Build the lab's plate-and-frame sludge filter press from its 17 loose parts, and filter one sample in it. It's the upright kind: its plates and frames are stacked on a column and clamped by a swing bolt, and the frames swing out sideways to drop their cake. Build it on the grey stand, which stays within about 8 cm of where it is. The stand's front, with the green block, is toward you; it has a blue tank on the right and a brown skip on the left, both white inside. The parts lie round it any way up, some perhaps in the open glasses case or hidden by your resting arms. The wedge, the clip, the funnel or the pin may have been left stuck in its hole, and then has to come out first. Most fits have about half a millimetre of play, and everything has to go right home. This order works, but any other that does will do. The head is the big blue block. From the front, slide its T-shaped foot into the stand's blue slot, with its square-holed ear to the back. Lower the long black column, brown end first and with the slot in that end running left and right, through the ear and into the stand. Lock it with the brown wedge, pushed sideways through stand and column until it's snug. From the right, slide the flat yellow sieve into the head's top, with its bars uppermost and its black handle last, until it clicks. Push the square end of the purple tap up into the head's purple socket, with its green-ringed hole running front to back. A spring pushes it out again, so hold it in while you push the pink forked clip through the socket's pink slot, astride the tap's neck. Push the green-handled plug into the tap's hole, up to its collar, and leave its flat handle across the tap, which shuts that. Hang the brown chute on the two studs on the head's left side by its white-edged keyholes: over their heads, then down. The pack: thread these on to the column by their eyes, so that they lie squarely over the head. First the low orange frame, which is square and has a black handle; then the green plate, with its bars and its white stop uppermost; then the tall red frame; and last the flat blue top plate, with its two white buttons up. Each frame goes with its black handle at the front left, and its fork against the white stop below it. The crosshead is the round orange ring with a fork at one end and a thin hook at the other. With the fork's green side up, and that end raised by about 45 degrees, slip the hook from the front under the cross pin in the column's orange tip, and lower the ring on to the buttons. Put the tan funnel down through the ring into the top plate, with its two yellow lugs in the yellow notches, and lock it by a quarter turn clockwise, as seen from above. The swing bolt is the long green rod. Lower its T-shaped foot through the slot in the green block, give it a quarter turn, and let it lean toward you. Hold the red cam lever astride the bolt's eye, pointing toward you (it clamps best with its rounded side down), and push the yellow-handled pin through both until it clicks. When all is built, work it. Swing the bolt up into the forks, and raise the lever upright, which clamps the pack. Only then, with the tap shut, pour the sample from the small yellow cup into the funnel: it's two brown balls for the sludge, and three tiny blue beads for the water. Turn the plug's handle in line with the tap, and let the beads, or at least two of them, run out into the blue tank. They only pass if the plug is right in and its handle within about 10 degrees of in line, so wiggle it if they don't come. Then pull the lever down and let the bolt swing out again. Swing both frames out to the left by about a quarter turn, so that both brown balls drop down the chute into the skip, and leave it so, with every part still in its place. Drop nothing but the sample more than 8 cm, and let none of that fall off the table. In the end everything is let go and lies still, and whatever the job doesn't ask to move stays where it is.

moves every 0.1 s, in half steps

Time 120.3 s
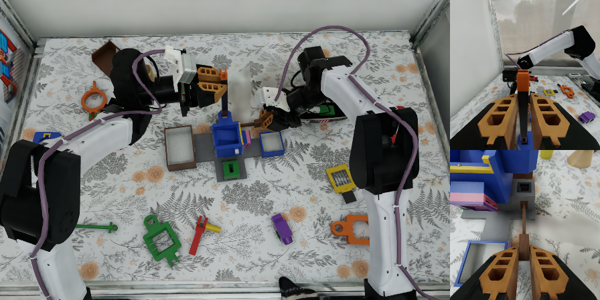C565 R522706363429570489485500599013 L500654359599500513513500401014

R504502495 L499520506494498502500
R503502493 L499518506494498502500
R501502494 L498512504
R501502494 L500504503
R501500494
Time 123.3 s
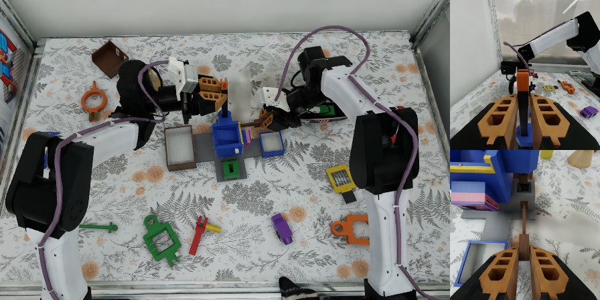C565 R522706363429570489485500599013 L500664360599501512512498401014

R504500495 L498514504
R501502494 L498510504
R501502494 L497508502
R501500494 L497506502
R501500494 L497506502
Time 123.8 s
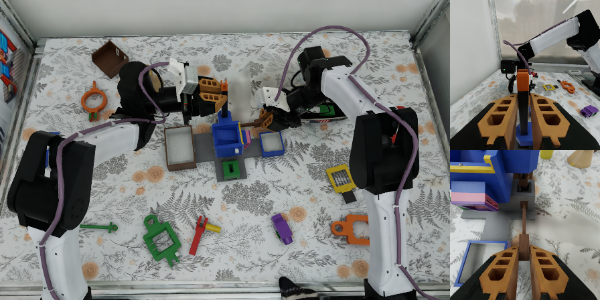C565 R522706363429570489485500599013 L500665360599501512512498401014

R501500494 L498504504
R503502493 L498502504
R504502495 L497502502
R504502495
R501502494
R501500494
R501502494
R501502494 L498502501
R501500494 L499502498501500502500
R501502494 L500502497
R504502495 L499504496504500502500
R504500495 L499506496
R503502493 L500506497
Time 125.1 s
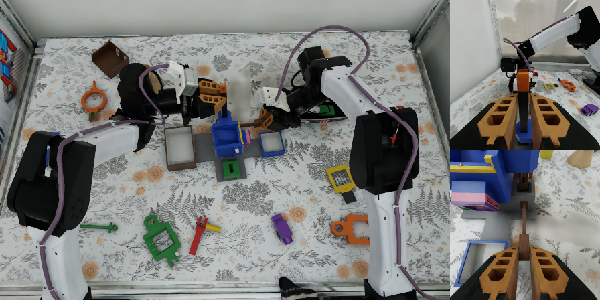C565 R522706363429570489485500599013 L499667359599502512512498401014

R501502494 L502502499
R501500494 L503502498
R501500494 L503504498
R503502493 L503506498
R504502495 L504510499
R503500493 L503512500502500499500
R501502494 L503516500
R501500494 L503518500499500498500
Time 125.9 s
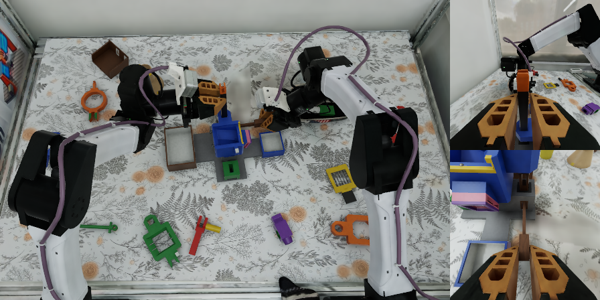C565 R522706363429570489485500599013 L499668359599501512512499401014

R501502494 L503516500
R501502494 L503516500
R503500493 L503514500
R504502495 L503512500
R504502495 L503510500
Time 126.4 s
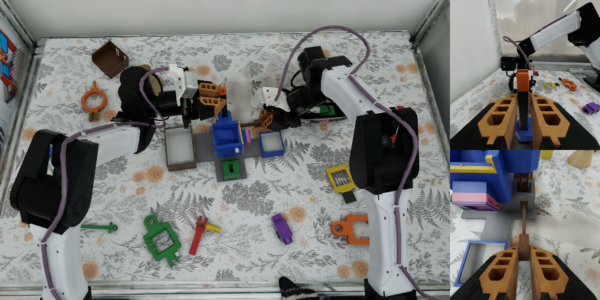C565 R522706363429570489485500599013 L499669359599501512512499401014

R501500494 L503508500
R501502494 L503506500
R501500494 L503504500
R503502493
R503502493
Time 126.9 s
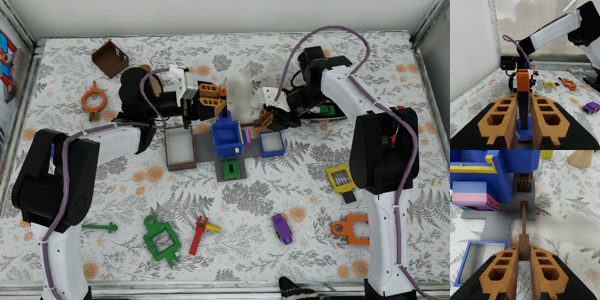C565 R522706363429570489485500599013 L499670359599501512512499401014

R503502493
R501502494
R501500494
R501502494 L501506502
R504500495 L501512502
R504502495 L501518502
R504502495 L501522502
R501500494 L501524502497500502500
R501502494 L501526502
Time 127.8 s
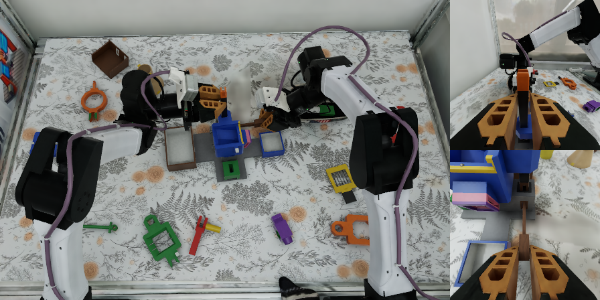C565 R522706363429570489485500599013 L499672359599500511511499401014

R501500494 L501520502
R501500494 L501524502
R501502494 L500526503
R503502493 L500530503
R504502495 L500532503
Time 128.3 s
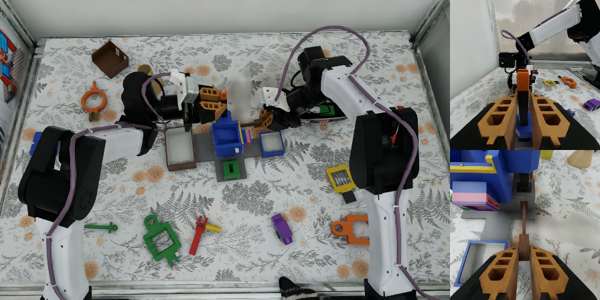C565 R522706363429570489485500599013 L499674359599500511511499401014

R504502495 L500528503
R501502494 L500524503494496502500
R501502494 L500520503494496502500
R501500494 L500520503494496502500
R503502493 L500516503
